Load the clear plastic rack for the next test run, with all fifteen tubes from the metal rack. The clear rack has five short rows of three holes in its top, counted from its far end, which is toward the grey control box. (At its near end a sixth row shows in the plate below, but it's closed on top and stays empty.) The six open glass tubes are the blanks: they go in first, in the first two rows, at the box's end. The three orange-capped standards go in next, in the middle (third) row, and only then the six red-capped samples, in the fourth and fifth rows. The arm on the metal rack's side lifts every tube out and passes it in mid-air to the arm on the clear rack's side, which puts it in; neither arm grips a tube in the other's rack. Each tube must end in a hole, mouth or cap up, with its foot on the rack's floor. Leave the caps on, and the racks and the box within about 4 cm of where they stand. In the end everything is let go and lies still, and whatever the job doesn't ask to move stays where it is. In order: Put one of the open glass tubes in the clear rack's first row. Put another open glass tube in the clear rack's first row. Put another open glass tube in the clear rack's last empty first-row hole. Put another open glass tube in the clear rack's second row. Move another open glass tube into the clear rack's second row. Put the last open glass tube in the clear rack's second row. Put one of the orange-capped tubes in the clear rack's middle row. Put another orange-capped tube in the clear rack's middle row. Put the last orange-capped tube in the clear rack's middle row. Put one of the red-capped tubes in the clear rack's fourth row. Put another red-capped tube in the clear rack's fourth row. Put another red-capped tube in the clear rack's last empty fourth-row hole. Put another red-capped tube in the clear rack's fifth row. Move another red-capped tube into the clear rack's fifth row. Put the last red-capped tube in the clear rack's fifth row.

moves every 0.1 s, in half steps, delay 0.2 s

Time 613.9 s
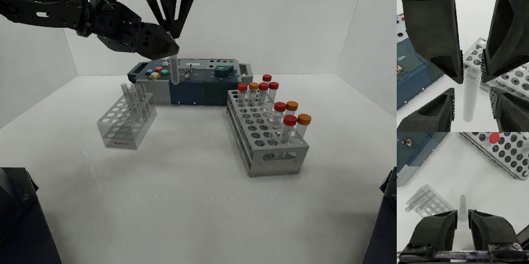C537 R489520350502600498436503577014 L491527351571542557564497423018

L500502500500500500494
L500500500500500500494
L500500500502500500494
R500502498500500500514
R500502498500500500512
R500504498500500500509
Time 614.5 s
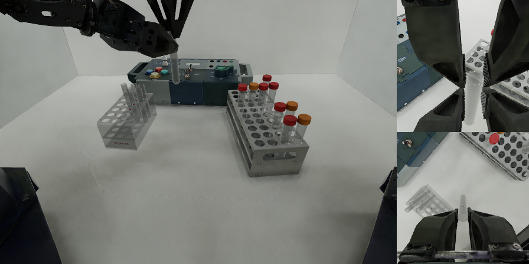C537 R489520350503600498436503577020 L492527351571542557564497423014

hold
R502504498
R503502497
R511488505 L482502498500496500490
R520474513502502500500 L464502498500494500490
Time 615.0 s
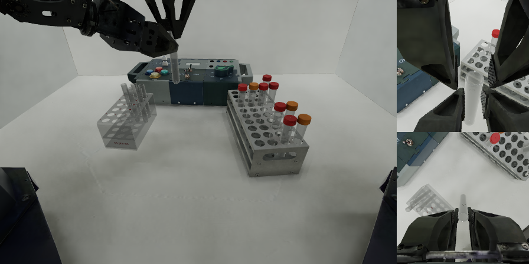C537 R489520350502600498436503577025 L492527351571541557564497423014

R546480523502512500500 L447510506498494502490
R569488530502522502500 L436516518496494501490
R573498531500524500500 L440520521495494503490
R575510523500524500511 L443516524
R577518514500522500511 L447512527500502502490
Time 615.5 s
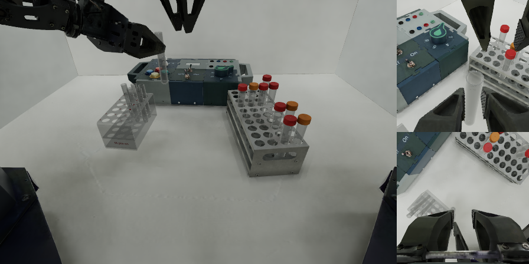C537 R498518353502600498443503582025 L483528354569542559566498425014

R584522511500524500506 L438508537500502500490
R565516511500520500500 L454500532
R565518511500520500500 L454502531500502500490
R572522508500520500500 L450504532
R584526511502522500500 L435506541500502500490
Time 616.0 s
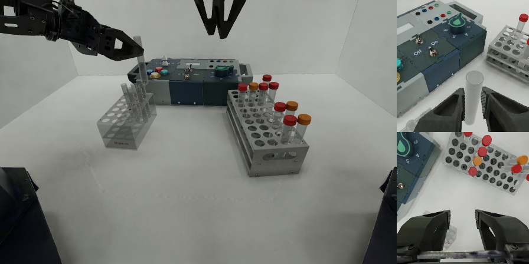C537 R513522355502600498455503589035 L472530359571543556563498422014

R566520509500518500500 L450502532
R558532507500518498500 L452504530500502500490
R557546503500520498500 L452508532500506500490
R563552504500522500500 L442510536
R548534505500516500500 L459504528
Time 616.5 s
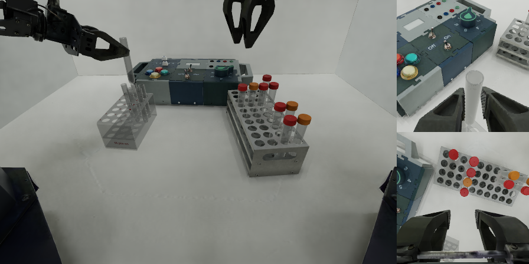C537 R524528356502600498466502594035 L463532365572544554560498420014

R530536505498514500500 L476512515500500500490
R514540501498514498500 L486518509
R513546499497514497500 L485520511
R515548499495514497500 L485518511
R515544499495512497500 L485512511
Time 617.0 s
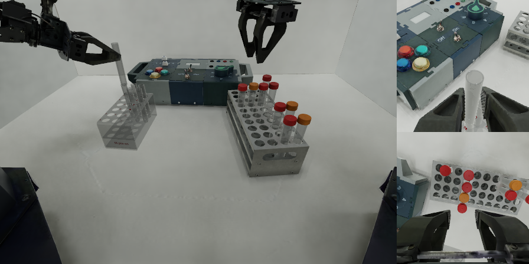C537 R530534357501600500476501597035 L458536367573544552559498419014

R515538499495510497500 L488510509
R513532499495508497500 L488506509
R511530498495512497500 L490506508
R510532500497518497500 L490506506
R508532502498520498500 L490510506
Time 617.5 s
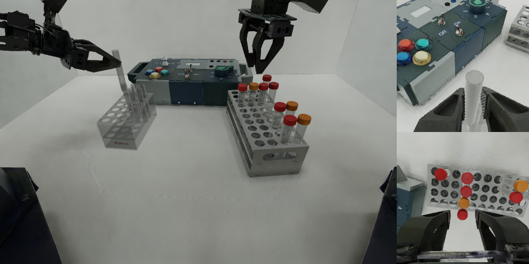C537 R531539357501600499481501598035 L457539368573544552558498419014

R508532500497518497500 L490508506
R511526498497510497500 L490504506
R511520498497506497500 L491500504
R511516498495504497500 L491498504
R511514498495504497500 L491498504
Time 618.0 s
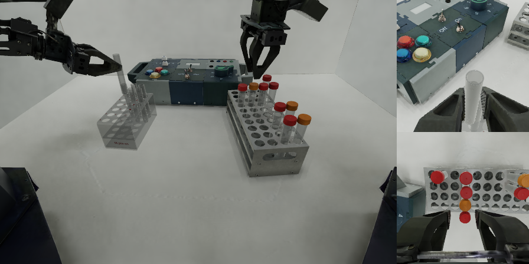C537 R530542357501600500490501600035 L457541368573544552559498419014

R511514498 L493498505
R509514498 L491496504
R506512499 L493496503
R505508497 L496498501
R502504498
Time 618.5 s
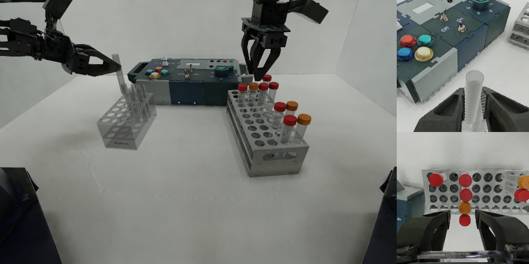C537 R531543357502600498492502600035 L456541369573544553560498420014

hold
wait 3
R500502500 L498504498
R500504500 L497512497502502500490
R500510498 L497530495
R500512500 L499548494
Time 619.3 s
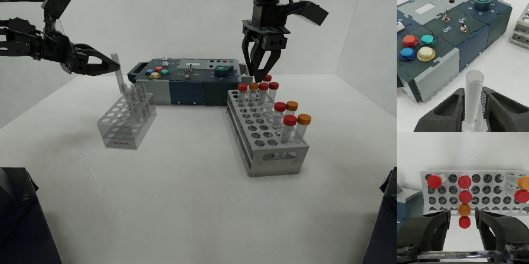C537 R531544357502600497492503600035 L456541369573543553559499420014

R500516502 L499560496
R500518502 L500566498
R500518502 L500568500
R502516500 L500566502498498498490
R502512502 L500552502
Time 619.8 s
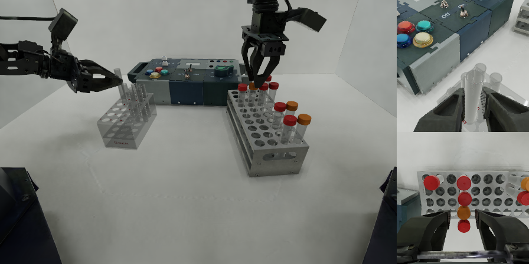C537 R531547357502600497492503600035 L455552369573543553559500419014

R500508502 L500540500
R500506500502500500476 L500522498498500500514
R500502502502500500476 L500512498498502500508
R502502502500500500485 L503506497498502500505
R500500502500498500492 L500506498
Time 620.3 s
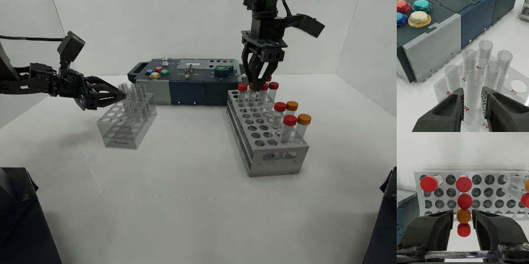C537 R532549357502600497493503600020 L455559370573542554559500420022

R500500502500498500492 L503506497
R500500502502498500492 L503506495
R492480506503498503490 L492496492500500500500
R488460509505498503490 L480490487502498500500
R490432510505494503490 L470472479
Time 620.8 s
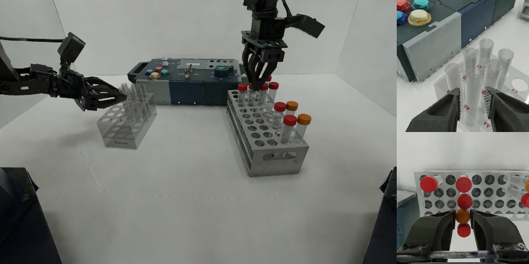C537 R532549357502600497492503600020 L455560369573543553559499419022

R490408510507490504490 L470456471
R492392508507482504490 L482428471498502500500
R492384506505476503490 L495404478
R487368501505470503490 L518392473500504502511
R480356497505468505490 L535390463500502502511
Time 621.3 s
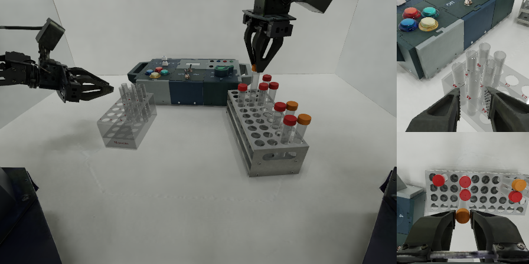C537 R532532357503600497482503598020 L449545366573542554560500420023

R457386490505472505490 L552418452500502502507
R439420488503476503490 L563444447
R425446487502478502490 L566462445
R445466491502484502490 L545478463
R439480490502486502490 L546486461
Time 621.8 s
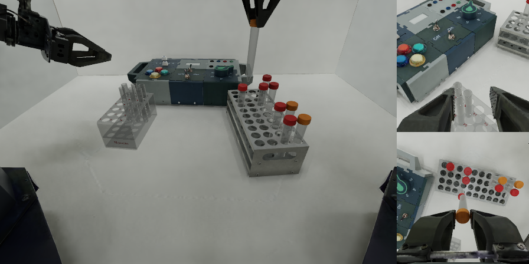C537 R525515356502600498466503594020 L459530357573542554559501419031

R427488489502484502490 L553488455
R409490485502480502490 L566484445
R429488488503486503490 L548490462
R431490488503486503490 L543492463
R426488491503486503490 L540492462497494497500
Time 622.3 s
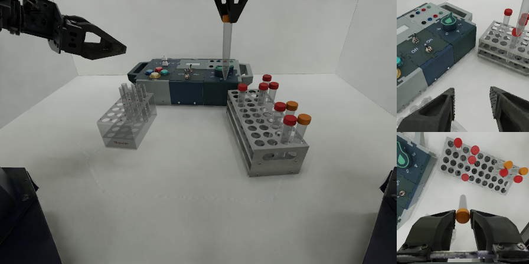C537 R512515353503600497456504590020 L470525349573542553558502419031

R421488488503486503490 L547488457
R435488489503488503490 L537494465
R445488491503488503490 L527500482496496499500
R454488496503488503490 L522502495494494499500
R456490494502488502490 L521502497494494499500
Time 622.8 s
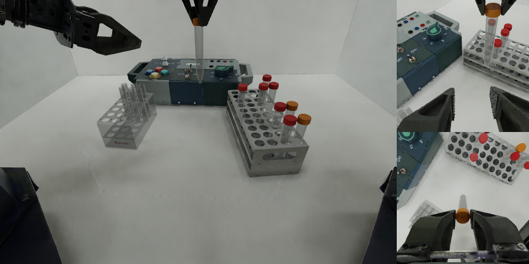C537 R499516351503600498448504586020 L478521342572540556561502421031

R461488493502488502490 L519502498494496501500
R464486494501490504490 L516500500
R471486493503492505490 L514498501
R473488494502488502490 L515500507498498500500
R469488493502482502490 L514504511
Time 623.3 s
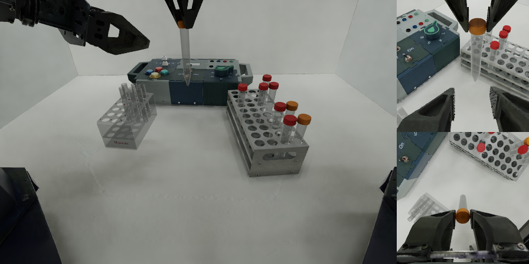C537 R494516351504600497445504583020 L480522342571542557562501422031

R471488493502482502490 L515506514496498499500
R475486494503486503490 L512506511
R481484496503490505490 L509504506
R487484495503494505490 L507502506
R488484497503496505490 L507500504
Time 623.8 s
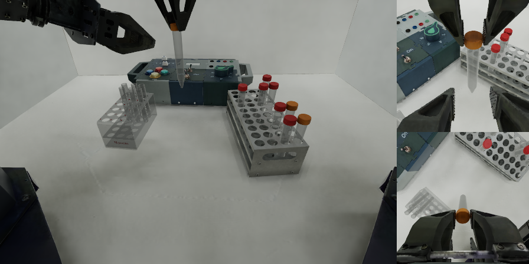C537 R491517350505600497438505578020 L482522343570542558564499423031

R488482497 L507500504
R488484497 L505502503
R488484497 L503500503
R494490499
R497492497
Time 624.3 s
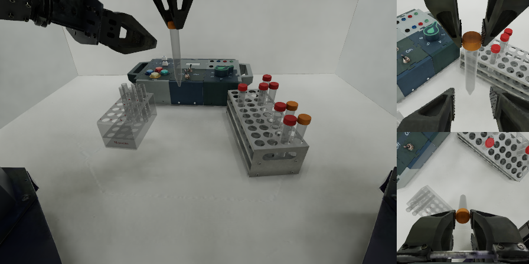C537 R490516350503600498436504577020 L483522343570542557564499423031

R498494498
R500494500
R502496500
R502496500
R502494500
hold
R500496502
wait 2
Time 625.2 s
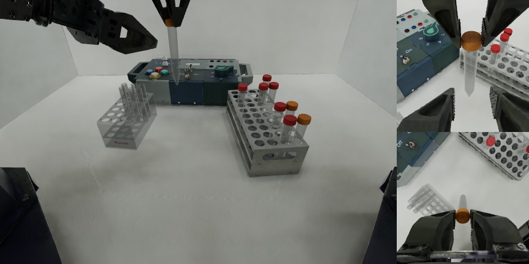C537 R490515350503600498436503577020 L483522343570542557563499423031

hold
L508500508498498500500
L519500515
L537502527496500499500
L552500534
L545498535
L534498530
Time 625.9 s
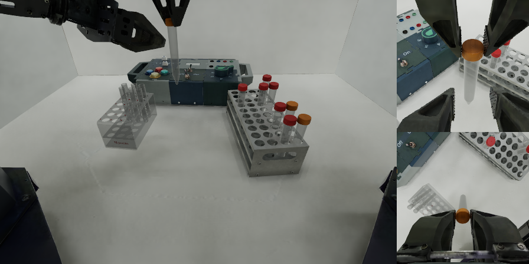C537 R490515350503600498436503577020 L489523348570544556563497423031

L516498520500498500477
L506498508500500500477
L502498500500500500486
L502496500500500500494
L502496500502500500494
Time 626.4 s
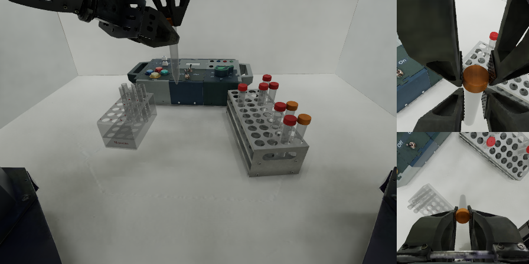C537 R490515350503600499436503577020 L492523351570544556564496423015

L502496500502500500494
R500500498500500500514
R500500498500500500512
R500500498500500500509 L500496500
hold
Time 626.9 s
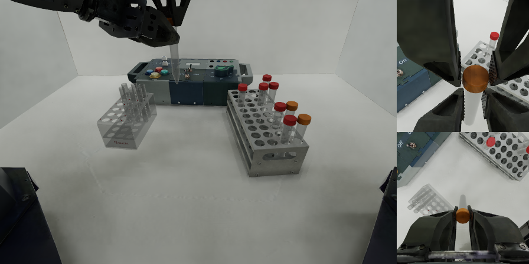C537 R490515350503600499436503577030 L493523351570544556564496423015

hold
hold
R509488506 L490500498
R518474512503502503500 L482498496500498498490
R544478514502506502500 L470504495
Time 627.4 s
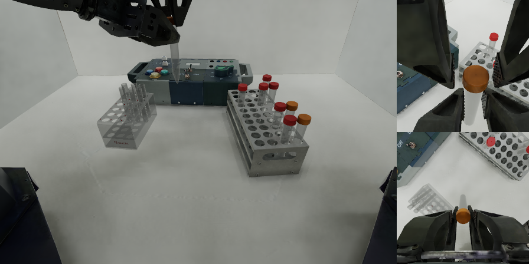C537 R490515350503600498436503577030 L493522351570544556564497423015

R571490514500510500500 L458514496498494500490
R586514499498512498500 L454522502
R588524485498512498500 L457526509
R583530476498512498500 L458528511496500501490
R582532474498510498505 L456526514
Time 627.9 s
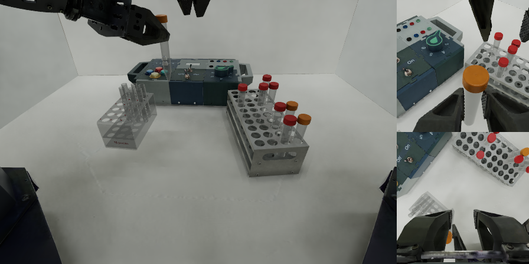C537 R502512350501600499441501580030 L487522352570541558564498423014

R584534474498512498505 L455520516496500501490
R586536475497512497500 L453516518498500500490
R559530483497508497500 L468512513
R559530483497508497500 L468510515
R569534477497510497500 L463512516498502500490
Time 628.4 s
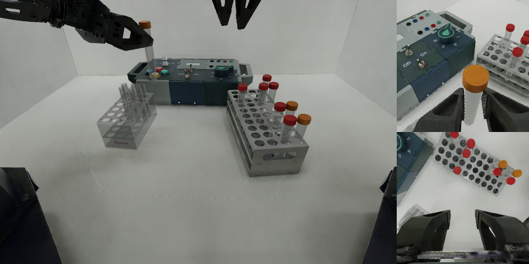C537 R519516344501600500447500585035 L478525356571542557563498423014

R580536471497512497500 L454512522
R560530481497508497500 L463508516
R558534480495506495500 L469512511498502498490
R565542474495508495500 L471516512
R576546472497510495500 L461516518498502498490
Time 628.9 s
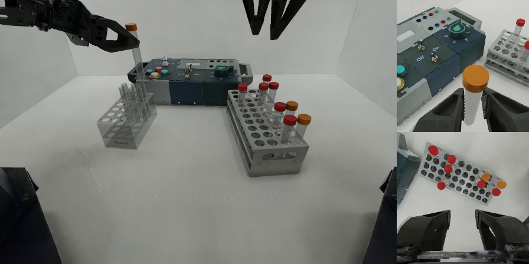C537 R530520340500600500451500587035 L472526358572541556561499421014

R571562475497510497500 L468524513500502500490
R559572477495510497500 L477528509500504498490
R548574478495508497500 L485530505
R532554485495506497500 L488520506
R521552488493506496500 L493518503
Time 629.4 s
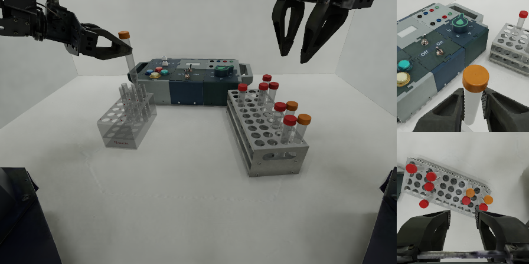C537 R542529335500600501457499590035 L467531361574541553559499419014

R514552491493506494500 L494518501
R514556491491506494500 L494518499
R512552491491506494500 L495518497
R514548491491508494500 L493516494
R512544491491506494500 L494516492
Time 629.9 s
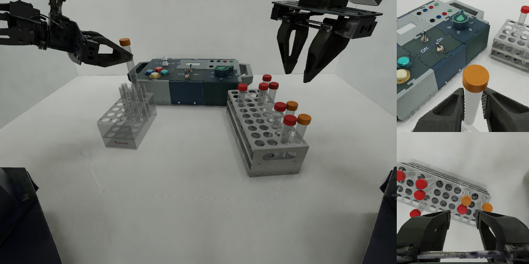C537 R544536335500600501459499591035 L467533362574540553558500419014

R512538491491506494500 L496514491494498499490
R512536492493508496500 L495514495
R510538492493510496500 L493514494
R510540494493512496500 L495514497
R510536492491508496500 L495512497
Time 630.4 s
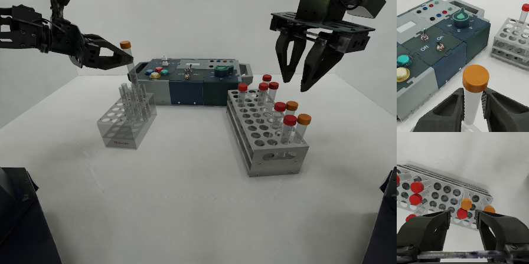C537 R544539335500600502463499593035 L467535362575540553558499419014

R510530490491506494500 L495510497
R510524490491504494500 L495506497
R511522488491502494500 L495506497
R513522489491502494500 L495504497
R510522490493502496500 L495504497
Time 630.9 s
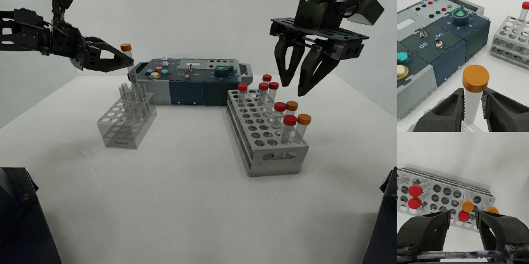C537 R544541335500600501466499594035 L467536362575541553558499419014

R508516492495502497500 L495504497
R505510495 L497504495
R503506497 L499504494
R502502498 L501504496
hold
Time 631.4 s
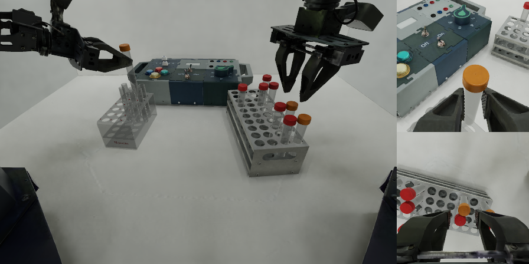C537 R545543334502600498466503594035 L466536361574541553559498419014

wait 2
R502502500 L498510498
R500502502 L498516498500500502490
R498504500 L498528498
R500506500 L500538498
R500510500 L502552498
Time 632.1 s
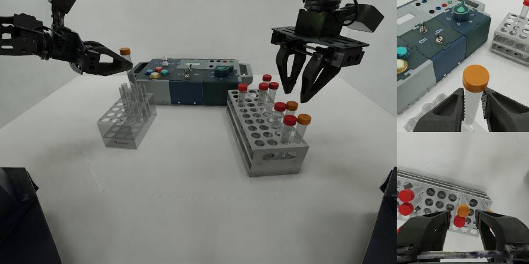C537 R545544334502600498467503594035 L466539361574541553559498419014

R500512500 L505560497
R500514500 L506562501502500500490
R500514498 L505560503
R500514500 L507546504
R500512500 L509532504
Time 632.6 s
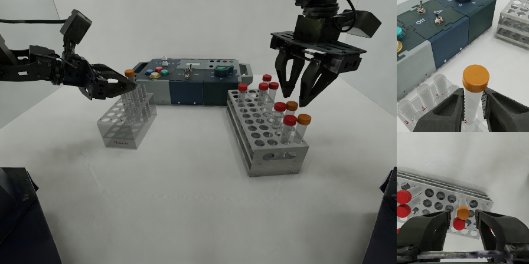C537 R545546334502600498466503594035 L466552361573542554560499420014

R500510500 L511510507503504503490
R500510500 L510494510503504505490
R500508502 L508490510502504509490
R500506500 L506488512500502508490
R500504500500500500476 L506490510501502506514
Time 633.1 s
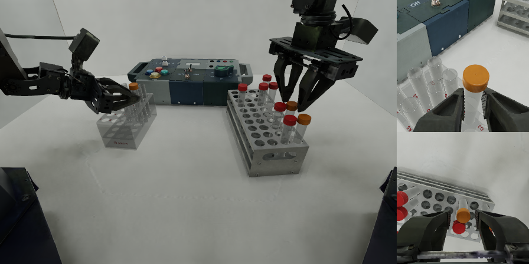C537 R545549334502600498466503594035 L466557361572545553560499420014

R502502500500500500476 L506490510503504503509
R502500500500500500485 L506488508506504501506
R500500500500500500492 L506488508
R500500500500500500492 L506488508506502501500
R500500500500500500492 L507490506
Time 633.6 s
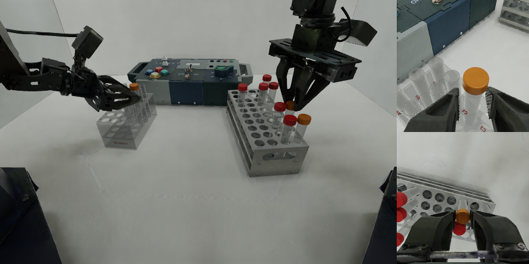C537 R545549334502600498467503594020 L466557361571547553560499420023

R495482503502500500490 L496490501502502500500
R488464508505498503490 L483494494500498500500
R489436512505498503490 L474492486
R489414512505496503490 L470488481
R490432510505496503490 L478492481
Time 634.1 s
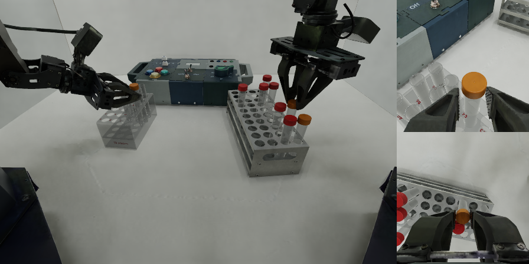C537 R545545334502600498467503594020 L465555362571546553559501420023

R490422508505492503490 L484476482
R490404506505486503490 L486458478496502499500
R485372503505482503490 L490434481498500500509
R482356500505480505490 L494424480500498500509
R453390508503480503490 L508430475500500500506
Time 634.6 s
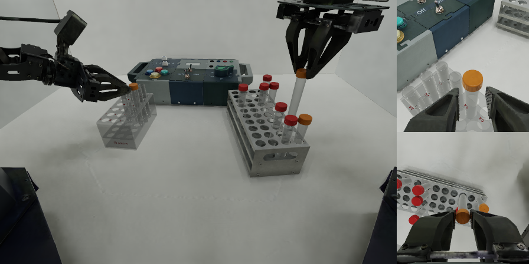C537 R545525334502600498461502592020 L462545359571546553559500420028

R430430519502484502490 L517440471500500500500
R417460522500486502490 L523452470
R415474524502488502490 L531462464500502498500
R410482527503490503490 L535468463
R408488526503490503490 L538472461
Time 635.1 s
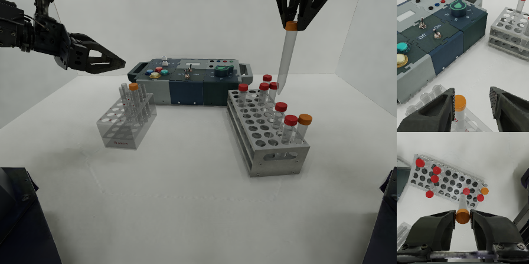C537 R534515337503600498453503588020 L465532354572544554560502420031

R428488518503492503490 L527484471
R428488518503492503490 L527490471496498499500
R421486523503492503490 L529490470
R408488524503490503490 L537486465497496497500
R428486518503492503490 L527494473
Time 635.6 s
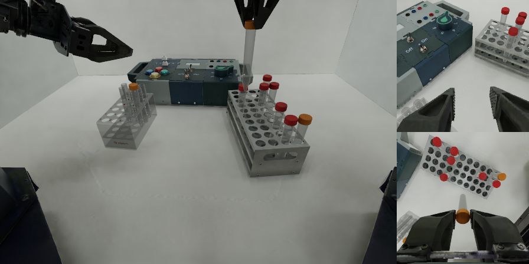C537 R520515341503600497449504586020 L472526347572543554560502420031

R428484518503492505490 L521496478
R421484521503492505490 L519498482497494497500
R415486522503490505490 L522496483497494497500
R427484514503490505490 L518498486496496499500
R438482510503492505490 L513504497494496501500
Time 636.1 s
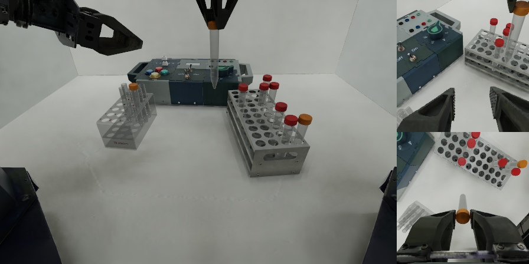C537 R505516346504600497444504583020 L478521342572540556561502421031

R444482510503492505490 L512510503494496501500
R449482507503492505490 L512510509494496501500
R455482506505492505490 L512508509496496501500
R460480503505494505490 L509506512
R466480505505494505490 L509504512
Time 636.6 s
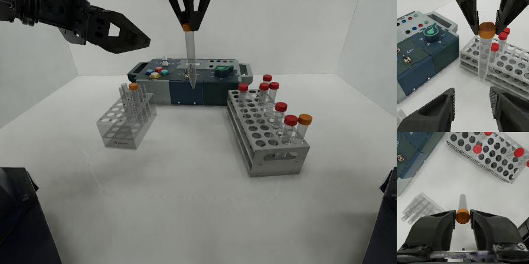C537 R496517349504600497442505581020 L481521342571541557563500422031

R469482501503492503490 L508504512
R469480501503490505490 L506506512
R469480501503488505490 L508508512496498501500
R471480500503488505490 L508506510
R476478499503492505490 L506506508
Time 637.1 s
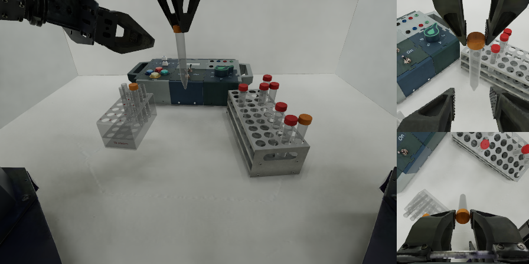C537 R492518350505600497439505579020 L482522343570542558564499423031

R480478497503494505490 L505504507
R482478496505494505490 L503504507
R485478494505494505490 L503502507
R485478494505496505490 L503504507
R485478494503496505490 L501504506
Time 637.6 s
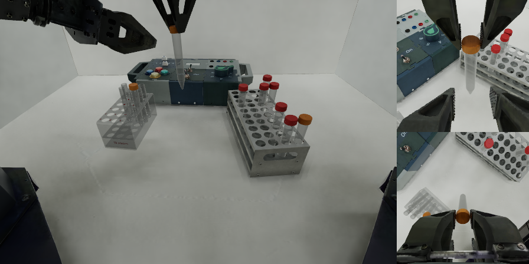C537 R491518350505600497438506578020 L483522343570542557564499423031

R489480495503496505490 L501500504
R494484499
R496488499
R498488502
R498490500
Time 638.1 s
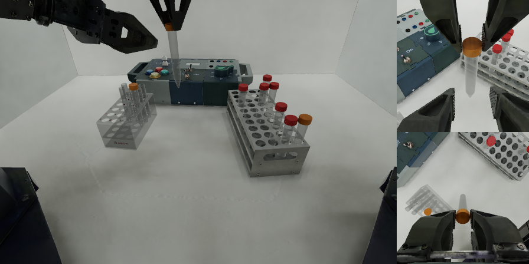C537 R490516350504600498436505577020 L483522344570543557564499423031

R500492500
R500496500
hold
hold
hold
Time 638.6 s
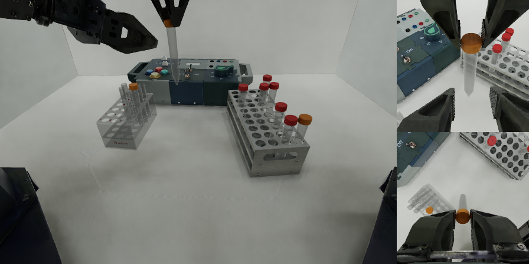C537 R489515350503600498436503577020 L483522344570543557564499423031

hold
L509500506
L517500514500500498500
L535504525499502496500
L550502534
L546500533
L535498528
L517498516500498498477
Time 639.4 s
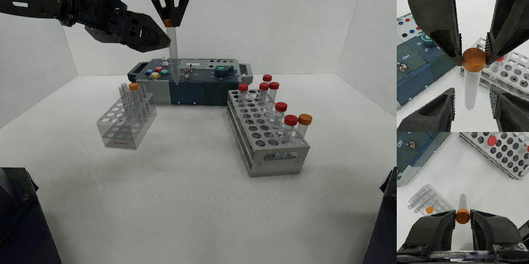C537 R489515350503600498436503577020 L490523349571542556563497422031

L509498506500498498477
L504498501500500500487
L502500500500500500494
L500498500500500500494
L500496500502500500494
